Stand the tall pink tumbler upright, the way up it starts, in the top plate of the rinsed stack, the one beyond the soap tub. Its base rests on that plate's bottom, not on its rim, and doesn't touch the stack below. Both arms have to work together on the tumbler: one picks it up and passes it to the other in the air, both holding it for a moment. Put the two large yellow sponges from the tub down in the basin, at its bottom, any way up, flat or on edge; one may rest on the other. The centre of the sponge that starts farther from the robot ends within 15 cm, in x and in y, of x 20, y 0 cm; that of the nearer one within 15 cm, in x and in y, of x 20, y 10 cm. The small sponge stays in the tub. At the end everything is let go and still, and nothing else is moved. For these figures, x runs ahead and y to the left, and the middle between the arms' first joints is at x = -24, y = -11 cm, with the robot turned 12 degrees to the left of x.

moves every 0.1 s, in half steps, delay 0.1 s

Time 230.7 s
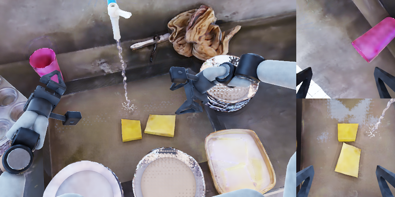C560 R515680356433573487487506599089e598594308 L424661363498530595439575475089e425651228

R511484505499500514500 L500510516491488512500
R510480500498498518500 L499516518483486516500
R512488503497500512500 L503510513489490512500
R512486503497500512500 L500502515490488514500
R508478502498498516500 L503512513483484518500
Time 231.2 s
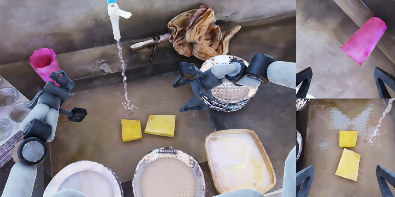C560 R517676357425565484484506599089e601594306 L423667366484541590435564459089e424651234

R514476503498498518500 L509510515482484522500
R516478504497498520500 L502500515485484525500
R514478503497498520500 L503502513485484525500
R514480501496498517500 L501506513485486525500
R512478501497498520500 L501504513487488526500
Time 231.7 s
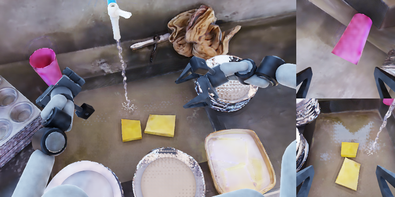C560 R519671357416551480479505598089e602596305 L425670369463548579430542442089e424651241

R512478503497498520500 L498510510486490530500
R514480503498496518500 L498510510487494534500
R514480503498496518500 L496508509491496535500
R507486504497500512500 L496504507495496521500e491482520
R508488502498500510500 L498506508495498519500e487478519
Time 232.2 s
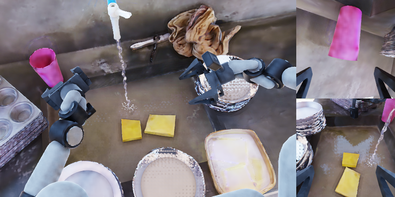C560 R522666357410537476475503597089e603599305 L426672371446543572427517434089e425651248

R508482502499498514500 L490502508498498526500
R509484504499500512500 L488504507497498528500
R508492502498500508500 L492506506497500514500e490480516
R504492501 L493504511e485474517
R503492505499500504500 L487498511
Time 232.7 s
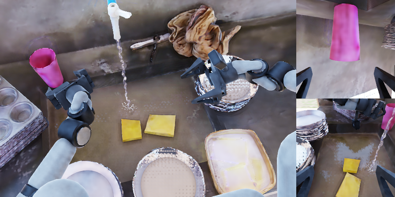C560 R523663357408529474473502596089e604601304 L425674373439536571425503434089e424648252

R501492504 L488502507
R503494505499502504500 L495508505
R503494503 L494510507e491480512
R503492503499500504500 L496506509e488476516
R501492502 L492500508501500502500
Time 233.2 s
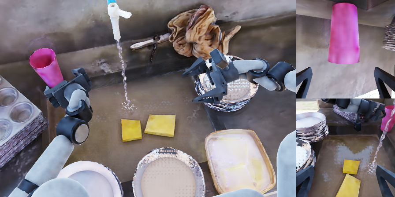C560 R523662357407527474473502596089e604601304 L423676375439537570425502434089e422645255

R501494502501500504500 L490502506
R502494500500500506500 L492504506
R503492503499500506500 L492502508e492478515
R503492503499500506500 L493500511501500502500e489474518
R503490503500500506500 L489496510
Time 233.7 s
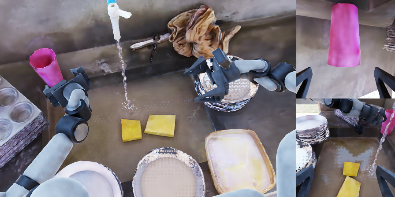C560 R524661357407523473472501596089e604602304 L422677376439536570425502434089e421642257

R503492503 L488498505
R501496502 L497502503
R501496502 Le497490505
R501498502 Le497490505
R501496502
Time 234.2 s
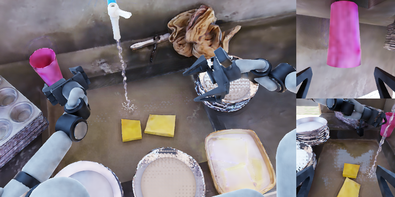C560 R524660357406522473472500596089e604602304 L421676378438535570425501434089e420640259

R501496502 L496500499
hold
hold
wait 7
L483510516500500502500
L465518534
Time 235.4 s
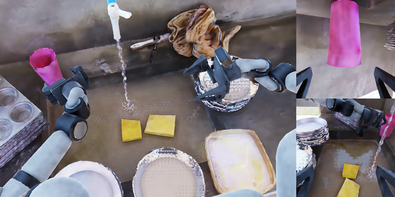C560 R524660357406521473472500596089e604602304 L420677378438535570425501433089e420639260

L460522546
L460512554502502500500e514494545
L462510552e515488549
L465508551
L479510544
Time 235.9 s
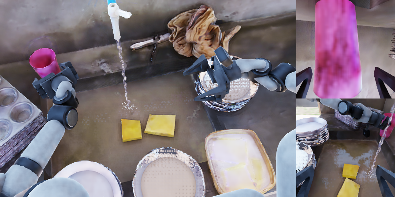C560 R524660357406521473472500596089e604602304 L408683388437535570425499434089e423638268

L484508539
L483506533e515482539
L483502533e513476540
L494494523
L507494512
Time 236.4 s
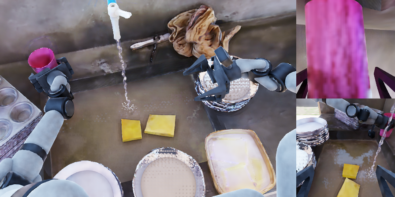C560 R524660357406521473472500596089e604602304 L402687395437534570425499434089e427636277

L509496506500502498494
L507498504500502498494e498480510
L505496503500502498488e497476512
L499494504500500502488
L492488498500498502488
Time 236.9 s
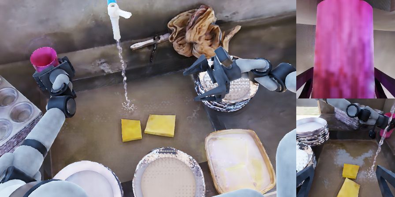C560 R524660357406521473472500596089e604602304 L404687397439535571424500435080e427634279

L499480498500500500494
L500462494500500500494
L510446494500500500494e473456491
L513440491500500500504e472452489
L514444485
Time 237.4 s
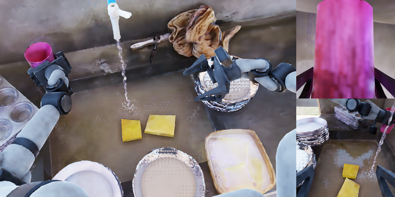C560 R524660357406521473472500596089e604602304 L404678396438535570425500434079e424630277

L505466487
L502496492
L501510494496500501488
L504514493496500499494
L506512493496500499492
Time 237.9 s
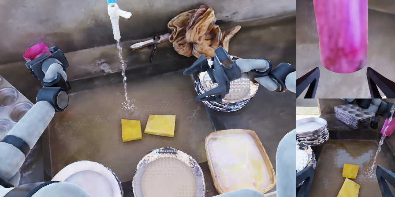C560 R524660357406521473472500596089e604602304 L404670395438533571425500434065e421625275

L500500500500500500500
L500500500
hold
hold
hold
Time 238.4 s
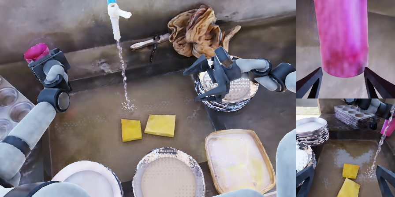C560 R524660357406521473472500596089e604602304 L405672394438534571425500434060e421625275

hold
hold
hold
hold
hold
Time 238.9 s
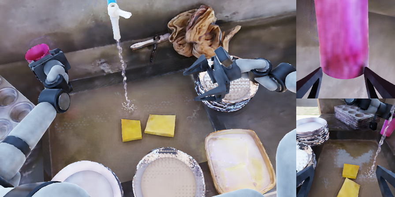C560 R524660357406521473472500596089e604602304 L405672394438534571425500434060e421625275

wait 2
L505504495
L508506492
L507512487
L512510486
L514514485
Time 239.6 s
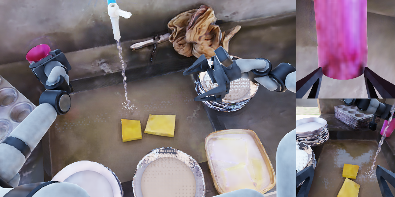C560 R524660357406521473472500596089e604602304 L406672393438533571425500434060e420625274

L512514484
L510512486
L512510486
L514512487
L514512487
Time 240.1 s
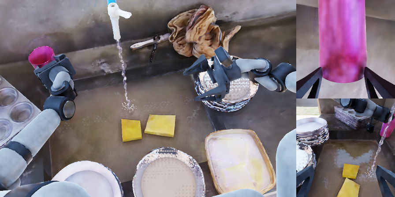C560 R524660357406521473472500596089e604602304 L410675390438534571425500434060e420626273

L512512486
L512512484
L512512484
L510512484
L509510488
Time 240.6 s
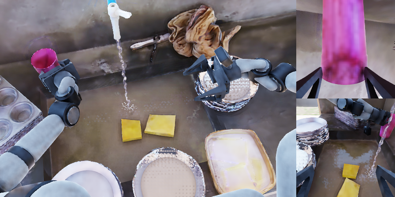C560 R524660357406521473472500596089e604602304 L413677387438534571425500434060e420627271

L504506491
L506506491
L506506491
L509508490
L507508487
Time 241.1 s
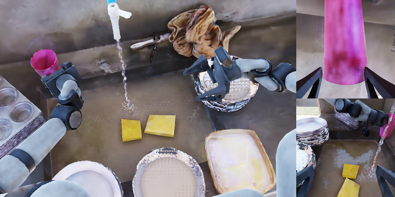C560 R524660357406521473472500596089e604602304 L414678386438534571425500434060e419627270

L504504493e498492500
L501504496e499492504
hold
L492498500
L494498500
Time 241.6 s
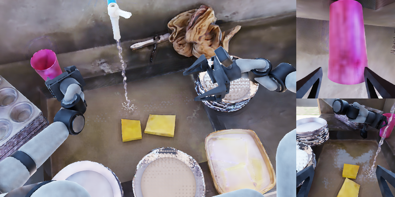C560 R524660357406521473472500596089e604602304 L417680384439534572424500435060e419627270

L494500500
L494500499
hold
hold
hold
L498500501498500500530
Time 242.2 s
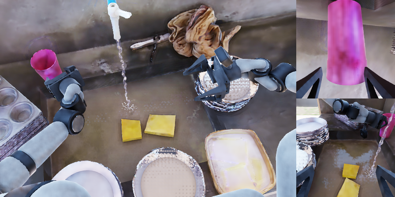C560 R524660357406521473472500596089e604602304 L417680384439534571424500435060e419627270

L495500503498500500530
L487502509500500500518
L483510512
L482516516
L484518521497502497500
